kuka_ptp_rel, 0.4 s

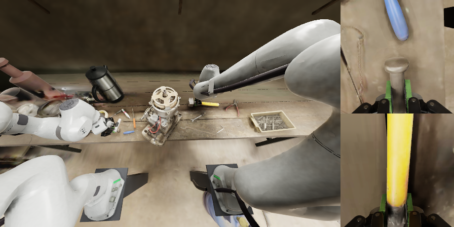R joints -9 26 17 -127 -12 151 110, 545 -255 27, 1 2 -100, -100 1 -1, 28. L joints -54 -6 69 -170 24 168 90, 318 389 30, 2 -2 -100, -99 13 -3, 19. Camera 68 -19 697, 49 -1 -87, -3 -100 0

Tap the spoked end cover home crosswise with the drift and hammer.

R: PTP_REL {A1 0.21, A2 -0.11, A3 -0.26, A4 -0.30, A5 0.02, A6 0.58, A7 0.43}
R: GRIP(0.3)
L: PTP_REL {A1 0.59, A2 0.12, A3 -0.86, A4 0.20, A5 0.44, A6 -0.45, A7 -0.28}
L: GRIP(0.1)
